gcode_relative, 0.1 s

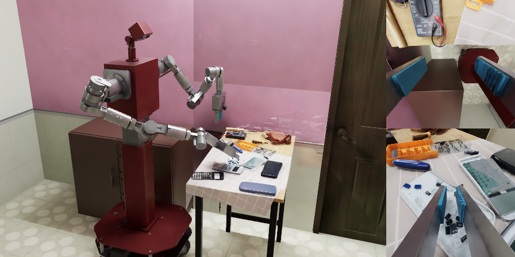R 552 89 30, 48 62 -62, 80 -60 1, 15. L 366 379 127, 0 -2 -100, -1 -100 2, 74. Camera 956 -1674 842, -32 88 -34, 94 35 0

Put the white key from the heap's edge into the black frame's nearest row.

T1 G91 G1 X0.3 Y-0.2 Z-1.5 A0.0 B0.0 C0.0 S13.7
